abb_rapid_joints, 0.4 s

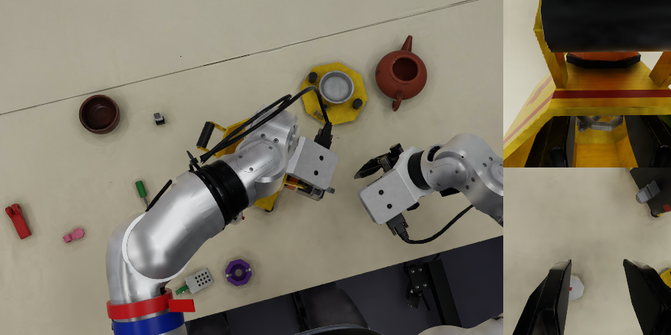R joints -42 -87 47 -15 19 -5 59, 232 -160 81, 5 48 -88, 91 33 24, 40. L joints -111 18 -97 21 -28 32 -71, 295 -22 100, 0 0 -100, -83 55 0, 33. Camera 139 34 833, 21 -5 -98, -22 -97 0
T_ROB_R: MoveAbsJ [-41.6,-87.5,47.0,-14.6,18.7,-4.9,59.4], vmax, fine, tool0;
T_ROB_R: g_MoveTo 39.9;
T_ROB_L: MoveAbsJ [-111.1,18.5,-97.1,20.9,-28.1,32.0,-71.5], vmax, fine, tool0;
T_ROB_L: g_MoveTo 32.9;

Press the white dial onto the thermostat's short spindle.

T_ROB_R: MoveAbsJ [-52.2,-79.8,52.9,-13.5,-6.9,-12.1,75.9], vmax, fine, tool0;
T_ROB_R: g_MoveTo 39.7;
T_ROB_L: g_MoveTo 0.0;
